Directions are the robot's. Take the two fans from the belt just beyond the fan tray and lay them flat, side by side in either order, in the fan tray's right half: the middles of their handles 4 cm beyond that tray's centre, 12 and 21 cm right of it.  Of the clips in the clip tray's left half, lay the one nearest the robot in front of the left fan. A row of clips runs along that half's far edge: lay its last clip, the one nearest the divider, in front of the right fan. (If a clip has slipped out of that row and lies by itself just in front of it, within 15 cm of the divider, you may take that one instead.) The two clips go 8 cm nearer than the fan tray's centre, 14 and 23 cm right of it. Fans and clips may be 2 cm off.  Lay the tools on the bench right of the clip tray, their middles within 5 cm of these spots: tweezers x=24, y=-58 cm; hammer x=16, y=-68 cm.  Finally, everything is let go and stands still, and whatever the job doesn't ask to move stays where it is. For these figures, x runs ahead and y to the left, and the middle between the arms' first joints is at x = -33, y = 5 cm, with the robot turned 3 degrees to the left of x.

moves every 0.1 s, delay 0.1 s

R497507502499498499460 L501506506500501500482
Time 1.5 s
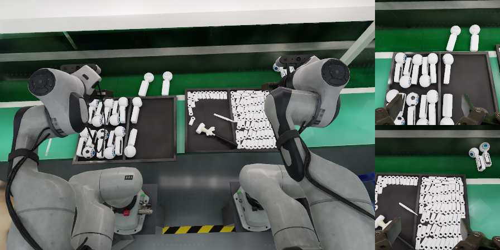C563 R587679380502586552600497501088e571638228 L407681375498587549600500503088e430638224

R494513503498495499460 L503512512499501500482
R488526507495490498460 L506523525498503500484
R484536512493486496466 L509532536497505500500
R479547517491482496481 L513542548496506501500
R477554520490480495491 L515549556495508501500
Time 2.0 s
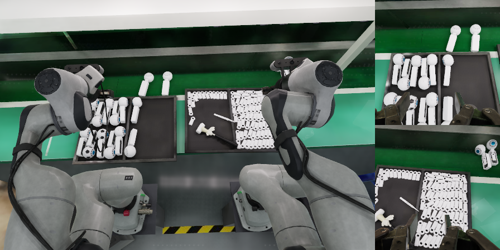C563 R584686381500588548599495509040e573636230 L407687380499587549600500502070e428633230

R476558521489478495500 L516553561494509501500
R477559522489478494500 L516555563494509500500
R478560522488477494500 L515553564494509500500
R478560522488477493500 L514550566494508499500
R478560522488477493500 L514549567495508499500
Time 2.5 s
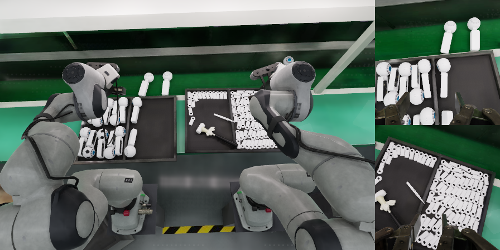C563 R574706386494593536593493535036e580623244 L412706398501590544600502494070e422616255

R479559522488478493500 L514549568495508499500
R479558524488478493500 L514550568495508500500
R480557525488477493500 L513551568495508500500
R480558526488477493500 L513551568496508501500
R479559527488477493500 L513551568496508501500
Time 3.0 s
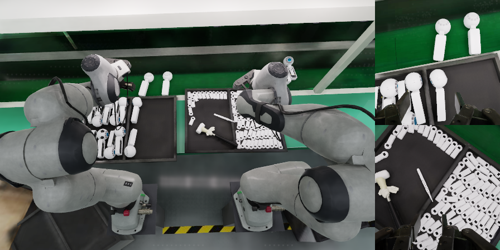C563 R566726389493597523582493557036e582612267 L416723416505592538599501486070e421609287

R479560527489478494500 L513551568496507501500
R478561527489478494500 L513551569497507501500
R478562526489478494500 L513551569497507501500
R478562525488478495500 L514552568497508500500
R482559521491484497500 L513552557498506500500
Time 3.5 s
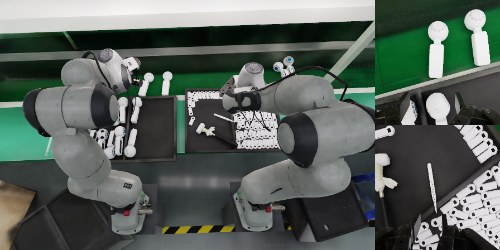C563 R557749395498600506560496580036e575610300 L421744439507595531597501476070e426616321

R486555518494490499500 L510552546499505499500
R491544514497495500500 L505543531499503499500
R494533509 L502532520
R496518507 L501516514
R496507506 L502504510502501498500
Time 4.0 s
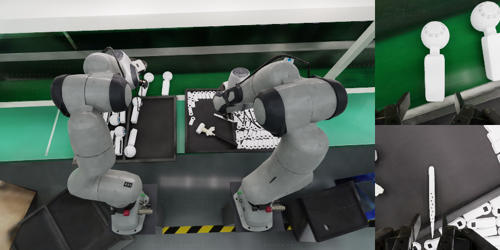C563 R554767399501600499551500586036e567615320 L423762450507596528596501472070e429628340

R496501505 L503497508502501498500
R495499505 L503495507502501498500
R496499504 L502495506502501498500
R496499503 L502496506
R496500503 L502496505
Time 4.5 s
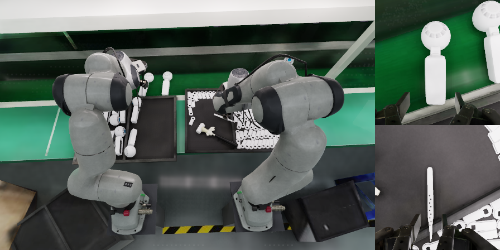C563 R554768400501600499551500586036e566616322 L423763451507596528596501472070e429629341

R496500503 L503496505
R496500503 L503496505
R496500503 L503496505
R496500503 L503496505
R496500503 L503496505
R498500502 L502497505
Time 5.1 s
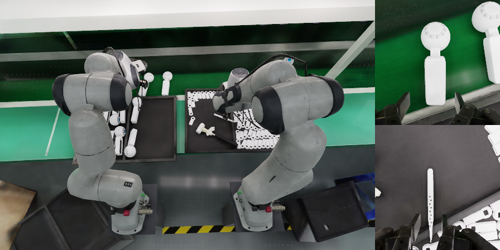C563 R553767400500600499550500586036e566616322 L423762451508596528596500472070e428629341

L501498503
hold
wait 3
R495504503 L502502504
R490506505 L503505508
R485509507 L505509514
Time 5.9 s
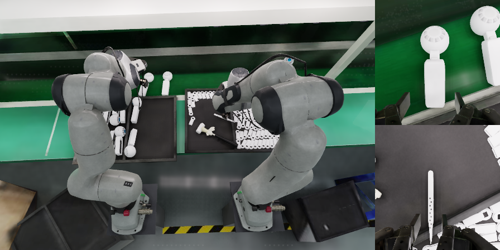C563 R552767400500600499550501587036e566616323 L424762452509595529596500471070e428629342

R482511509 L506514519
R485514508 L506520520
R488516507 L506524520
R493516505 L504528515
R496515503 L502528511
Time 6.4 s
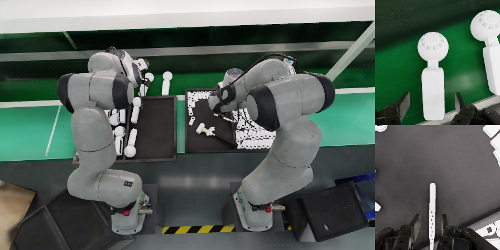C563 R547771402499600499548501587036e563618327 L426766457509595529595500470070e429633345

R498511502 L500522508
R498508502 L500519506
R498506501 L500516505
R498504501 L500513504
R498504501 L500512503
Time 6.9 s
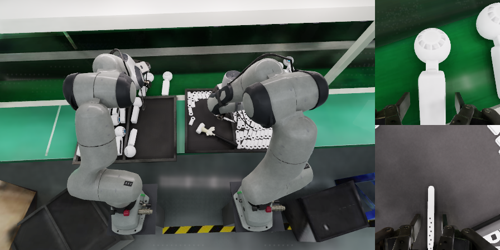C563 R547775403500600499549501587036e562620330 L426773459509595529596500471070e429638350

R498504501 L500512503
R498503501 L500510503
R498503501 L500510503
R499503501 L500510503
R499503501 L500509503
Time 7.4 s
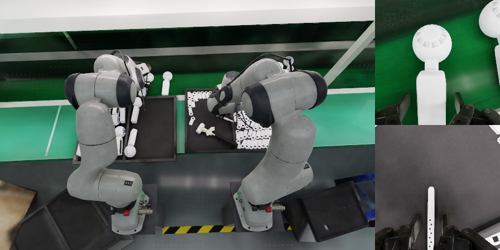C563 R547776403500600499549501587036e562621331 L426776459509595529596499471070e428640351

R499504501 L500507503
R499504501 L500505503
R499504501 L500503503
R499503501 L500503502
R499502501 L500503502
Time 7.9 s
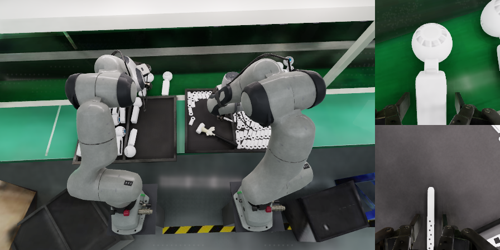C563 R547777402500600499549501587036e561621331 L426777459509595529596500471070e428641352

R499501501 L500503501
R499501501 L500502501
R499500501
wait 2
R499500501501502500464 L500501500500500500460
R499501500501502500464 L500501500500500500460
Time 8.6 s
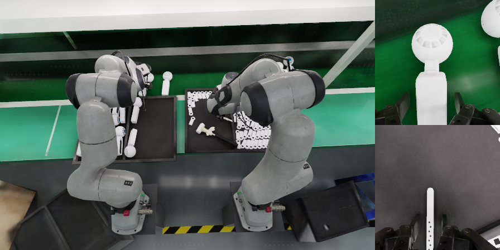C563 R547777403500600499549501587035e561621332 L426777460509595529596500471069e428641352

R499501500500502500467 L500501500500500500460
R500500498500501499482 L500501500500500500460
R501499497499501499490 L500501500500500500460
R501499496499501499490 L500501500500500500460
R501499496499501499490 L500501500500500500460
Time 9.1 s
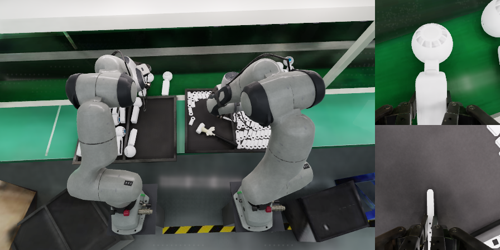C563 R546777404499600500550500587010e561621332 L426777460509595529596500471042e428641352

R501499496
R501499496
R501499496
R501499496
R501499496
R501499497
R502489497 L499495499
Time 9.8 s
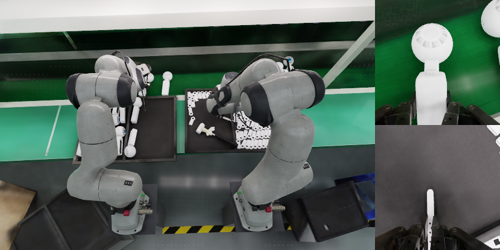C563 R546777403500600500551500586010e561621331 L426777460509595529596500471042e428641352

R502480498 L499490498
R508462498 L499479495
R513444500 L499469492
R534441504501504500490 L499453487
R553444507502510500490 L499441482
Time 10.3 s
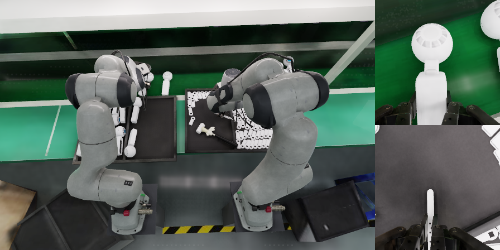C563 R547771404500600498552501586010e563619328 L426776460509595530596500471042e428640351

R571461508502515500490 L500435468
R582477507501518499490 L501435455
R586489506500519499490 L505446440497497502490
R584494507500519499490 L508459429497493502490
R581495510500519499490 L510473422497491502490
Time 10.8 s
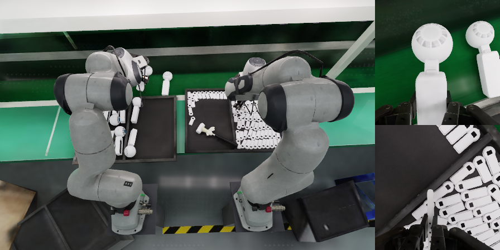C563 R572760408500600500569500573010e571615322 L427758456510594532596499472042e429629341

R579496514500520500490 L511483420498489502490
R579498516500520500490 L511488420498489502490
R579501518499521500490 L511489421499489501490
R579503519499521500490 L511488423499489501490
R579504520499521501490 L511487424500489500490
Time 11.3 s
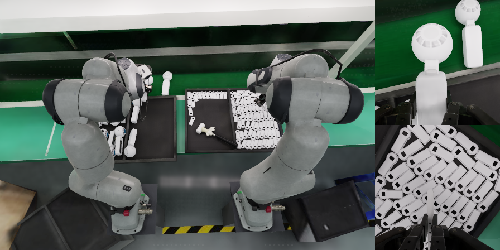C563 R602758412501600501585499553010e577616325 L433756434505595531599500483042e431619327

R579504521499522501490 L512487424500489500490
R580504521499522501490 L514487424500489499490
R581504521500521501490 L514495428500490498490
R581504521500521501490 L514502432500490497490
R582504520500521501490 L510515447500493497490
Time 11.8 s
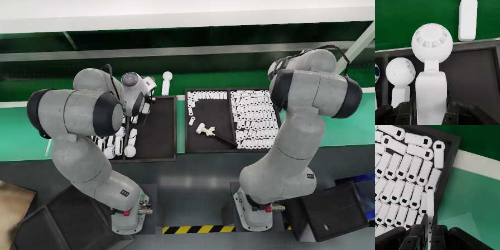C563 R631758418500600500596499528010e583622334 L438756413499595531600502495042e430614315

R582504520499522501490 L506526462500496498490
R571517519499518501490 L503528475
R560530518500514500490 L501529485
R539539514500509500490 L501525490
R521543511500505501491 L502520491
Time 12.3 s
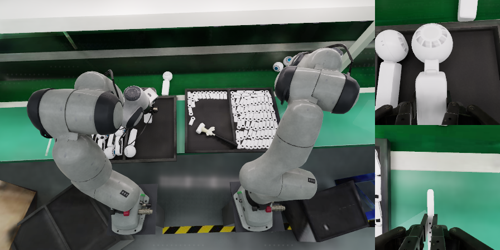C563 R656761423501600500600499505010e591632344 L440764404500595531600501499042e430614316

R510536510 L502515493
R506526510 L502511495
R507517509 L502508496
R507512507503501500490 L502508496
R508507506503501500490 L502505496
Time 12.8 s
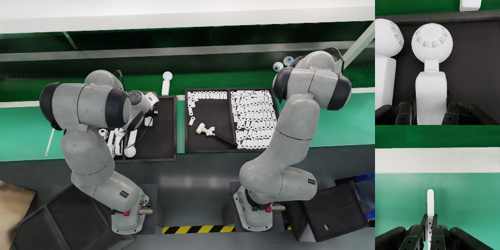C563 R658773424500600497600500503010e594639351 L439770403500595531600501499042e433617322

R508504506503501500490 L503503496
R508502505503501501490 L503500496
R507502506503501501490 L503499496
R507502505503501501490 L503498495
R507502505 L502498495
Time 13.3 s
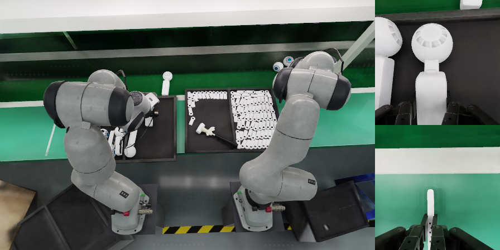C563 R658775424500600497600500503010e595640351 L440772403500595531600501499042e434618324

R507501505 L502498495
R507501505 L502498495
R507501505 L502498494
R507501505 L502499494
R507501505 L502499494
R507502504 L502499494
R505502503 L502499494
R503502502 L502498494
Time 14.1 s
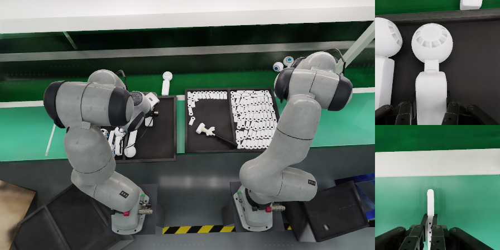C563 R660775425500600499600500501010e596640351 L440771403500595531600501499042e434618324

R500501502 L502499494
R499501502 L502499495
L501499495
L501499495
L501499495
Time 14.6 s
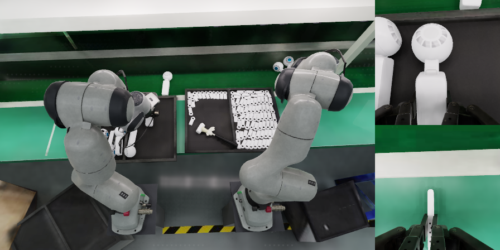C563 R660775425500600500600500501010e596641351 L440771403499595531600501499042e435618324

L501499495
L501499495
L501499495
L501499495
L500499496
